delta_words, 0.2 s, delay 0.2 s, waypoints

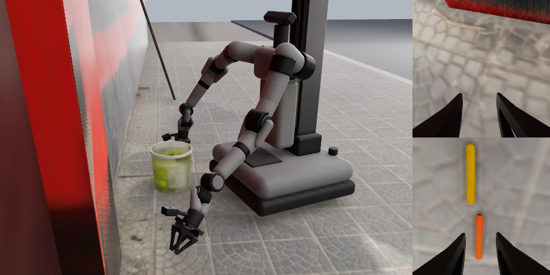R -137 820 1996, -13 99 -5, -30 1 95, 32. L -98 768 1073, -51 71 -49, -48 24 84, 35. Base. Camera 876, 0 34 94, 100 0 0

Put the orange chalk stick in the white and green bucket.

R down 4 cw 1 tipleft 1 open 2 L right 0 tipaway 0 close 1 B500500500
